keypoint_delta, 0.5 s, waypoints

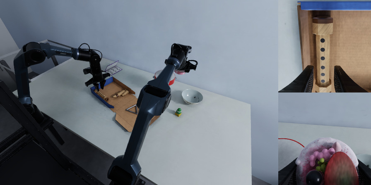R 237 443 690, 29 77 57, 90 -1 -44, 58. L -255 585 688, -5 100 -2, 71 5 70, 25. Camera 657, 0 67 74, 100 0 0

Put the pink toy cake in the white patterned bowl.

R587616451522507486495510480 L501498501499500498505501504
